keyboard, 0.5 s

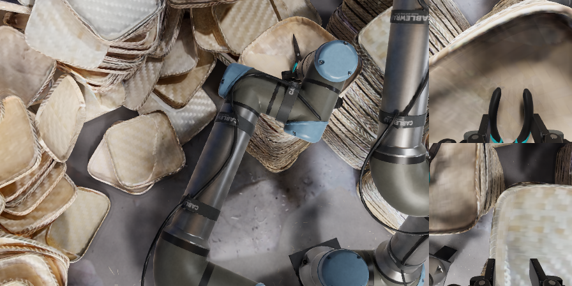R 445 836 546, -6 99 -9, 76 10 65, 38. L 228 975 470, 1 95 32, -99 6 -14, 46. Camera 1541, 0 96 29, 100 0 0

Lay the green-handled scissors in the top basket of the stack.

L> a1 r1 s1 z22
